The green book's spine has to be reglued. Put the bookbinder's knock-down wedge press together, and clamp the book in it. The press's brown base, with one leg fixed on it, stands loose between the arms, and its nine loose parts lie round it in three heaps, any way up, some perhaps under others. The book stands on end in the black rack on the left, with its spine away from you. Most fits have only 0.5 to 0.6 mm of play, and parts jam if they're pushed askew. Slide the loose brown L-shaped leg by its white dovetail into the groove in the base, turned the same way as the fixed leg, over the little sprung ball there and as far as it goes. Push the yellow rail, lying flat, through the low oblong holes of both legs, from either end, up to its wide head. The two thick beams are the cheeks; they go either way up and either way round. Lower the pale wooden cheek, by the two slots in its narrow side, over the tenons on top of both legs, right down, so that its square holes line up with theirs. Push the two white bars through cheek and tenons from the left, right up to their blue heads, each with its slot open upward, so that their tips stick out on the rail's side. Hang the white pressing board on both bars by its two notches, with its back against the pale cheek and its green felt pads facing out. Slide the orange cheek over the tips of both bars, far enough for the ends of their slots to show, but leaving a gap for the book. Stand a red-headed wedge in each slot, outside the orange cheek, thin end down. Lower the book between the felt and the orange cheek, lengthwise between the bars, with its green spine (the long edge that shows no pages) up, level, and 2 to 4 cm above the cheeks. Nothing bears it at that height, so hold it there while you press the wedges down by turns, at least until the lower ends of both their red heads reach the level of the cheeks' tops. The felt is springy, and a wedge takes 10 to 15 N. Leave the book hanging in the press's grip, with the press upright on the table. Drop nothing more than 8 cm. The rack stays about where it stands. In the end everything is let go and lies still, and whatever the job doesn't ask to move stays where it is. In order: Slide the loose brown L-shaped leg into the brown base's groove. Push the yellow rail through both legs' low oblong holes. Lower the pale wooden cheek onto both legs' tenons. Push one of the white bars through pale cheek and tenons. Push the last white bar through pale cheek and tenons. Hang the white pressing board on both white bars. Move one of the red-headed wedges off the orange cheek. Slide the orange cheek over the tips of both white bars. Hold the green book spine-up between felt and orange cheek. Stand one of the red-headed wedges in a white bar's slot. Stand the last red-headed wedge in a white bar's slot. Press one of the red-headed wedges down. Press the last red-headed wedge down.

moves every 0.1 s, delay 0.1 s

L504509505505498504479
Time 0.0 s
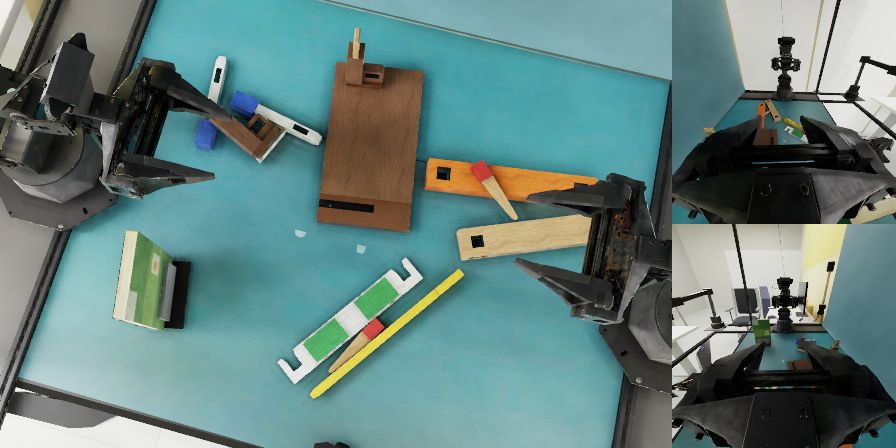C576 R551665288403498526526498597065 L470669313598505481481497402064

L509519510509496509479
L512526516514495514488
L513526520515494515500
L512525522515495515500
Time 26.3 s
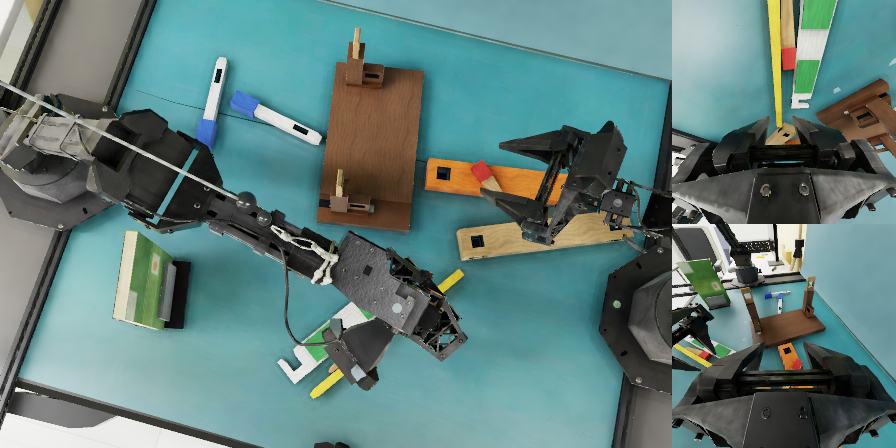C576 R554707319414533540543501590065 L533725277521597514437502577037

L503503497
L504502497
L503503497
L503502498
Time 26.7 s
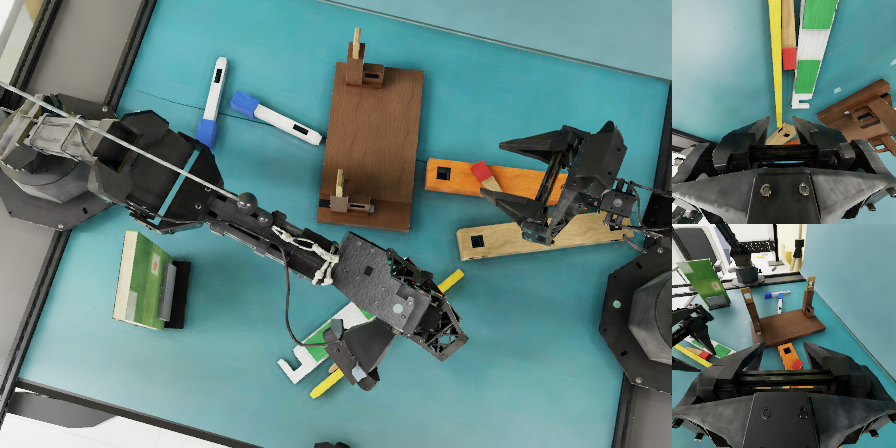C576 R554707319414533540543501590065 L533725277521597514437502577037

L502501498
L502500498
hold
hold
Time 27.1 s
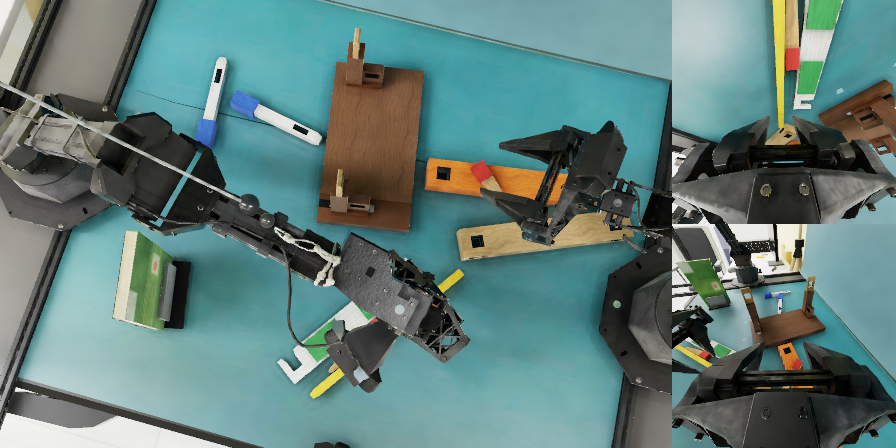C576 R554707319414533540543501590065 L533726276521597513437503577037

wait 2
L501503501500500499494
L501506502500500499494
L501508502
L500510504502500500500
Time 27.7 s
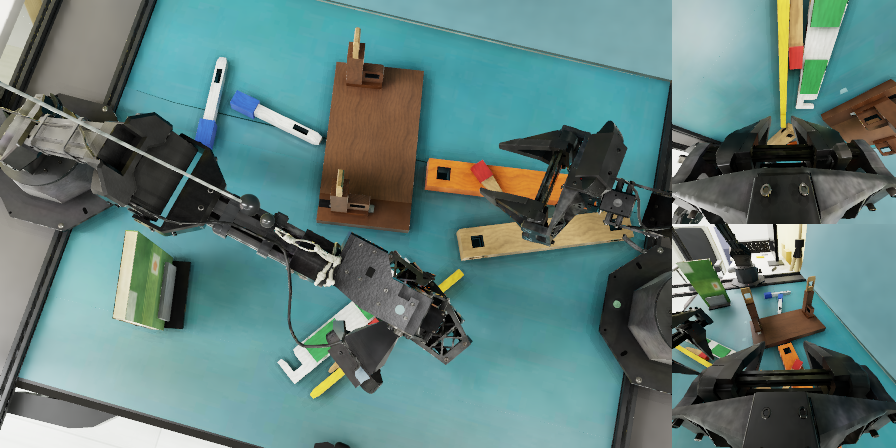C576 R554707319414533540543501590065 L535726276523597512437505578032

L499513505
L498514504502500500500
L498513503
L498513503502500499500
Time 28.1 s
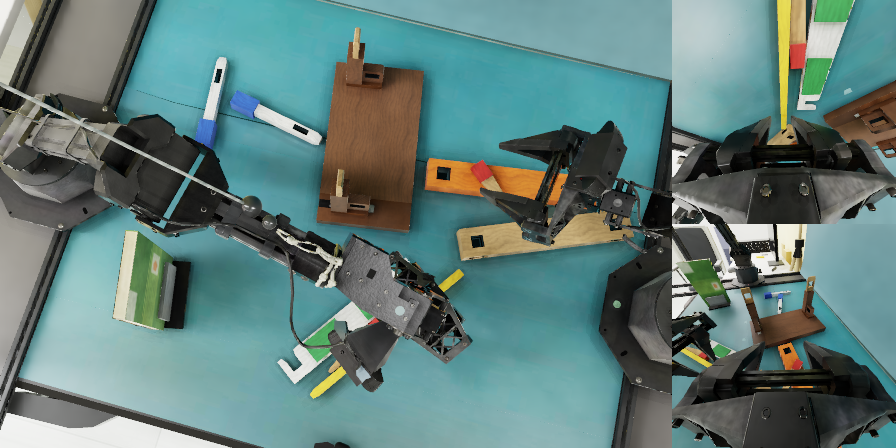C576 R554707319414533540543501590065 L536728276524596513437505578032

L498510504
L497511504
L498512503
L498512504
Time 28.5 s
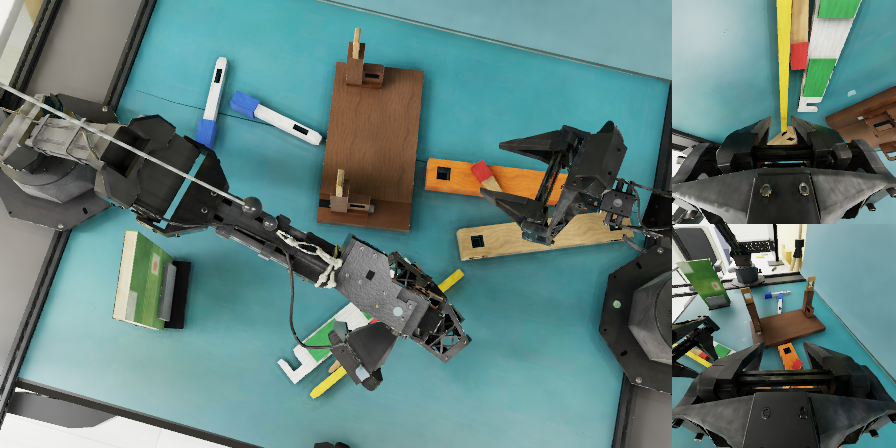C576 R554707319414533540543501590065 L536730277526596514438506578032

L499512504
L498512504
L498514504
L498513505
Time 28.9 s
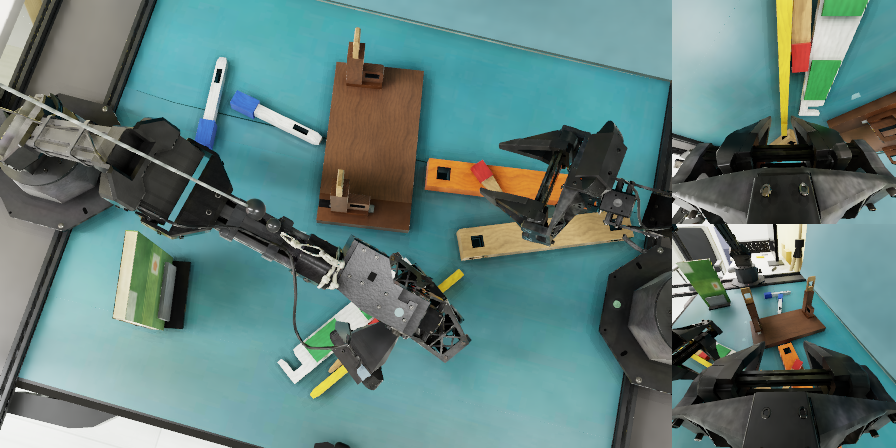C576 R554707319414533540543501590065 L537734277526596514438506578032

L499513505
L499512505
L498510504
L497507504
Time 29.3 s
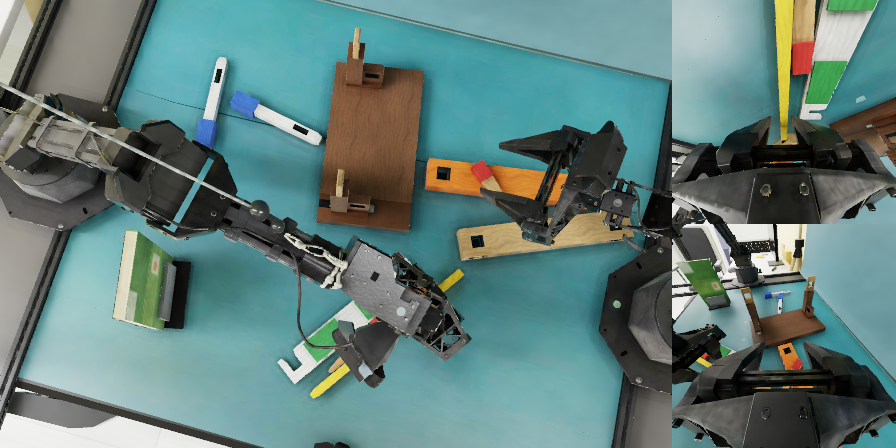C576 R554707319414533540543501590065 L537737278525596514438505578032

L497504503
L497504502
L497503503
L496503502
L496504503
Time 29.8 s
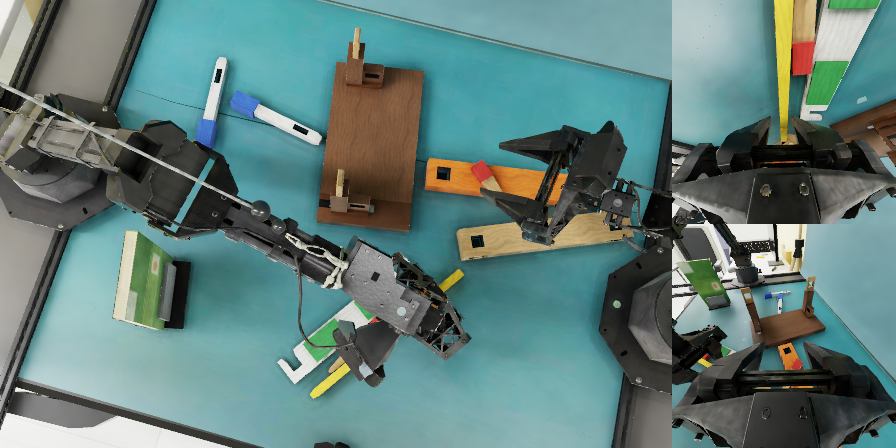C576 R554707319414533540543501590065 L537737278525596514438505578032

L498502502
hold
hold
hold
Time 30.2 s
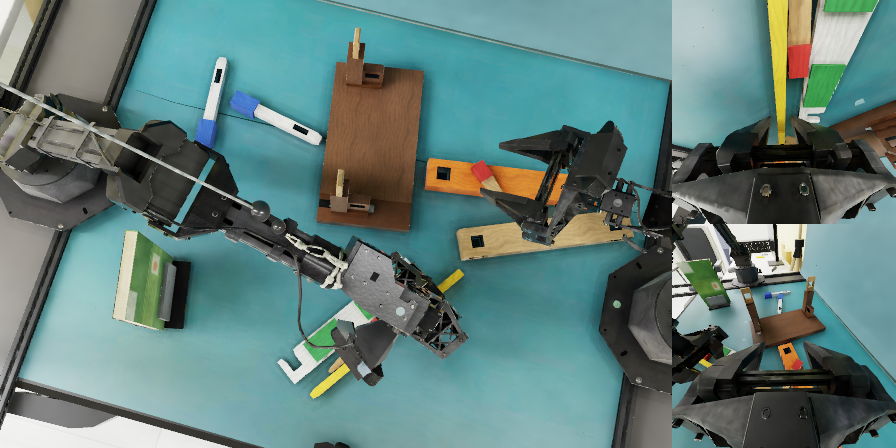C576 R554707319414533540543501590065 L536738278524596515437504578032

hold
L501498500
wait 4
L501498499
hold
L500499500500500500468
L500499500500500500468
L501499500500500500482
L501499499500500500489
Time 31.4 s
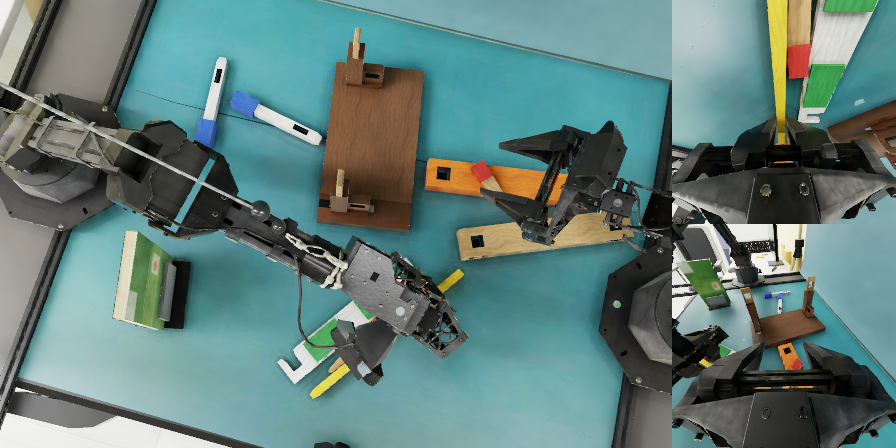C576 R554707319414533540543501590065 L536738278524596515437504578011

L501499500500500500489
L501499499500500499489
hold
hold
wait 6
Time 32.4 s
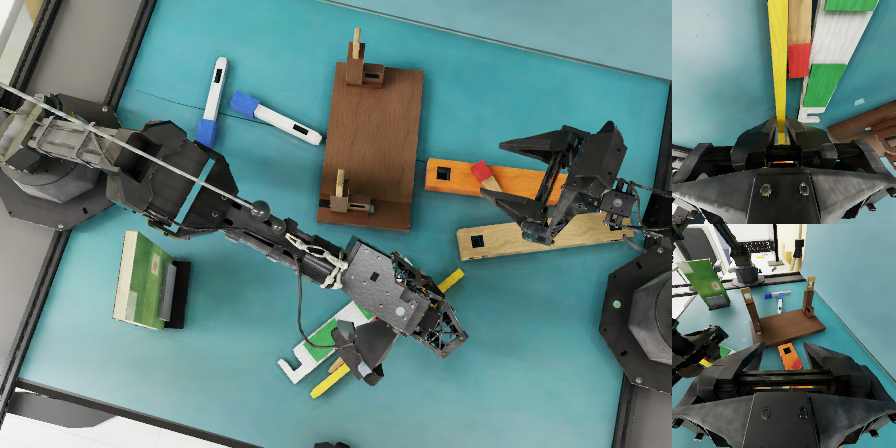C576 R554707319414533540543501590065 L536738279524596515437504578011

R499487500500498503473 L500490499
R499475499500497506473 L500480499
R500463500501496508484 L496467499
R500458500501496508500 L493458500
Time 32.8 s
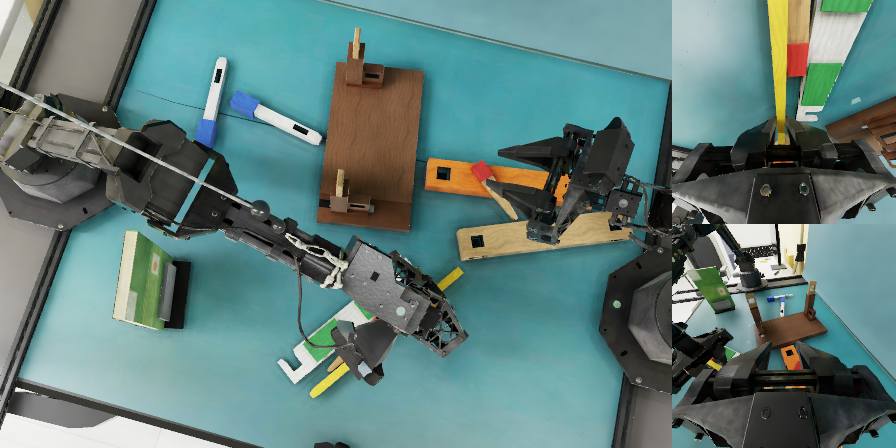C576 R554704318413531538541504591040 L536738279523596516436503577011

R502459501501497506500 L482461503498500499490
R502462501501498504500 L470470505498500499490
R502471502 L471480504
R503471506500501500500 L467478509497498498490
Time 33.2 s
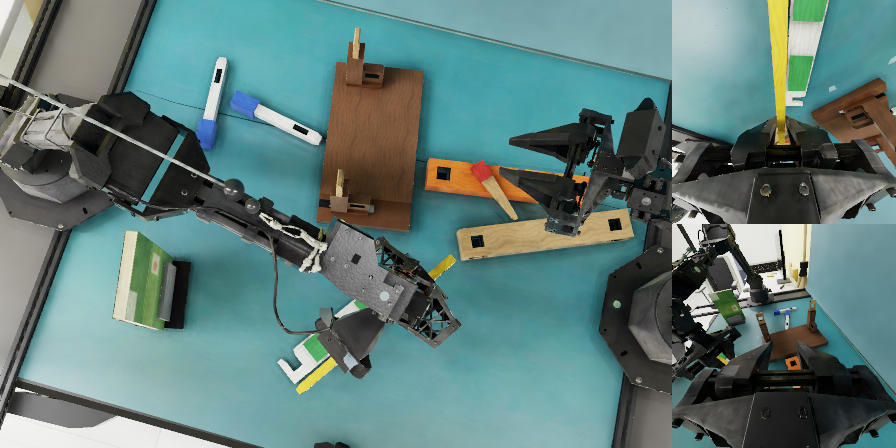C576 R555690317409524535538509592038 L530724281525596515435505576011

R503468509499504500500 L459475516496497498490
R503460515499508501500 L457467524493495496490
R503457517499510501500 L458467531491492496490
R500449521499514505500 L465466536490489494490
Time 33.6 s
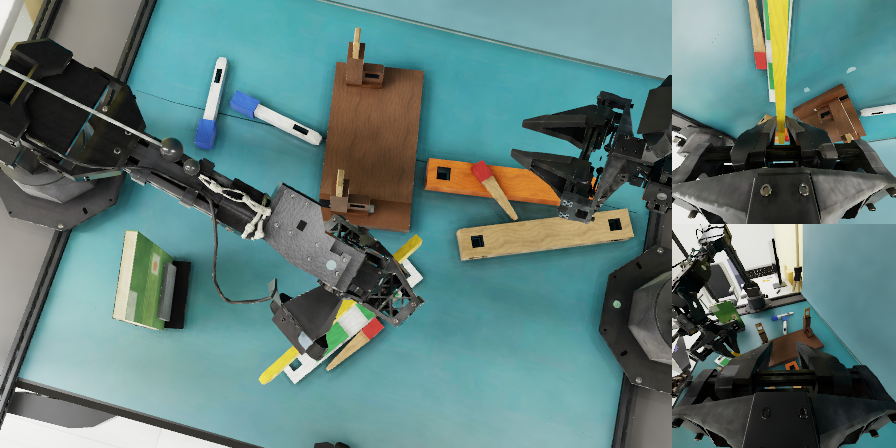C576 R556679320412524540544514589038 L517714287529595510433513573011

R496444521498516508500 L470466541489487493490
R492441520497516511500 L476465541488486492490
R490441519497516514500 L481466539487486492490
R488445516496515515500 L486467538487486491490
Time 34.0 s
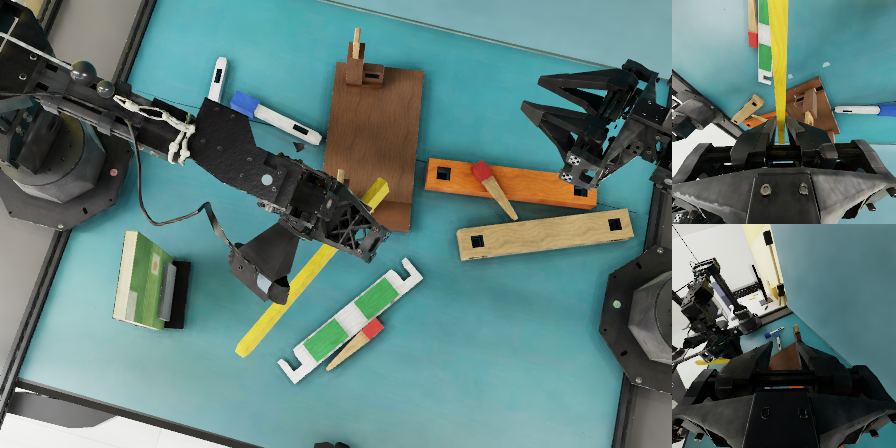C576 R555662327419518555558525578038 L508698301539592502425530559011

R486448513494514516500 L489467536487486490490
R484456510493513516500 L492467534488486490490
R482461507491512515500 L494469533489487490490
R481469502489512514500 L499472530489487490490
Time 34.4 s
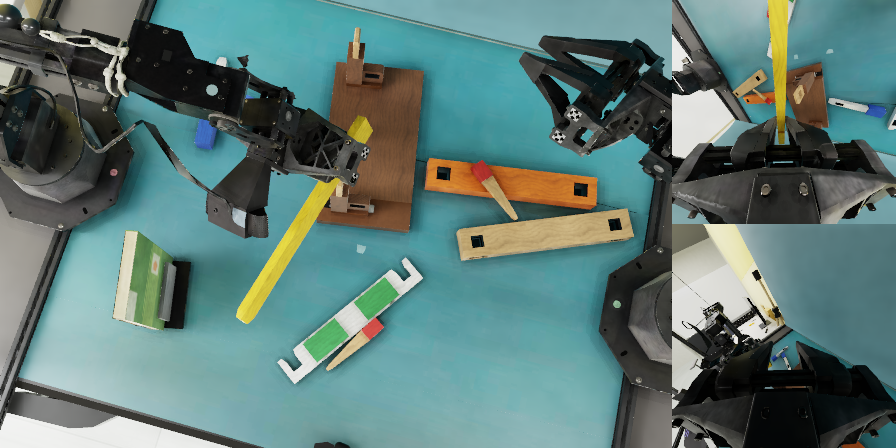C576 R551648331426509566563541565038 L504685312550586496423547542011

R480475499487511513500 L502475528490487490490
R485483498491508509500 L503487518493491493490
R484487495491507508500 L512491516493491493490
R483489492489509509500 L522490516492490492490
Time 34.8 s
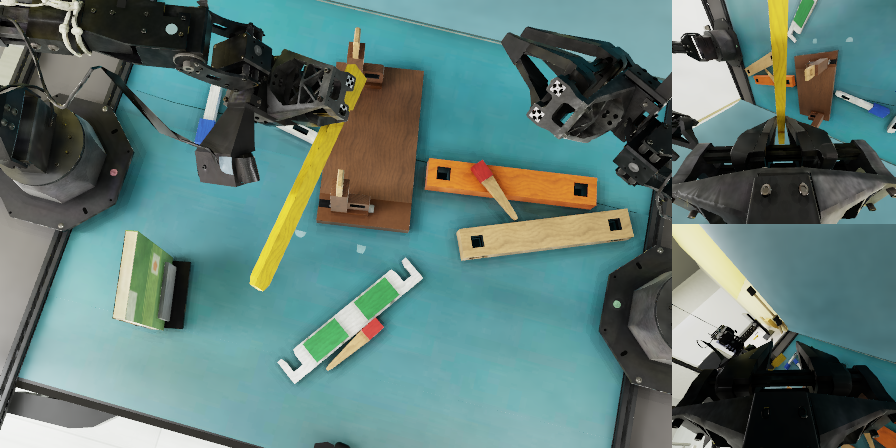C576 R545640331434510575563561548038 L503672323564577496426563525011

R484490491492506507500 L520494514493492494490
R485494488492506505500 L530498510495493495490
R486495487490507505500 L540506503495495496490
R485496484490506504500 L542508501496495496490
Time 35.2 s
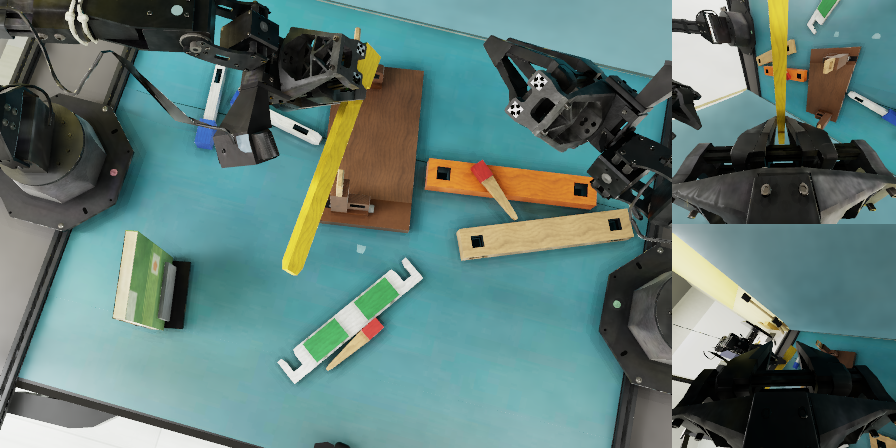C576 R540639328440516579562571533038 L510669328571570497431571514011

R483499477487507504500 L539513498497497498490
R481503471484509504500 L538516495
R481507464484509503500 L532517493498499500490
R484508461486509501500 L527516493
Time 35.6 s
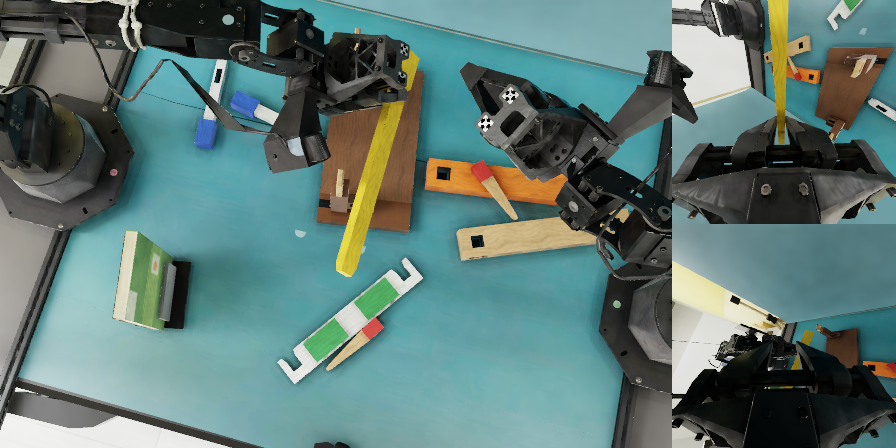C576 R535641322446526580561578515038 L520671328573568498433573510011

R488506468489508500500 L521514491
R491506467490507499500 L515510493
R492508466490507498500 L510507494
R492509462490507498500 L507506495
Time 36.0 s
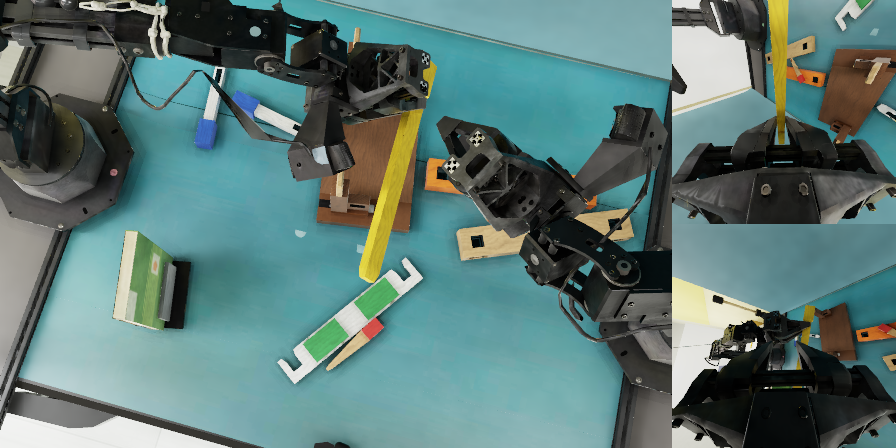C576 R530648308456542579562578493038 L526674327574568498433574509011

R494505473494504499500 L506506495
R495506474495504498500 L506507495
R494508472494505497500 L505504496
R493510468494505496500 L503503498
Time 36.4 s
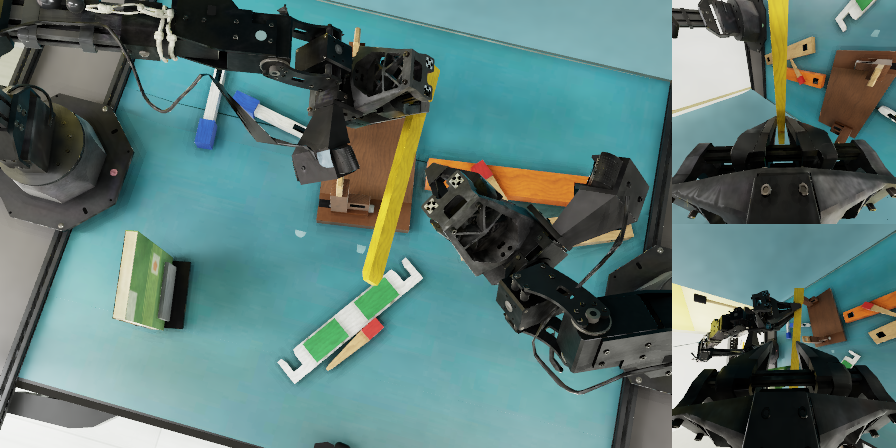C576 R528653298463552577564574480038 L527675326573568498432573509011

R494505475496503498500
R494504484498503499500
R493505489499502499500
R492505489499502499500
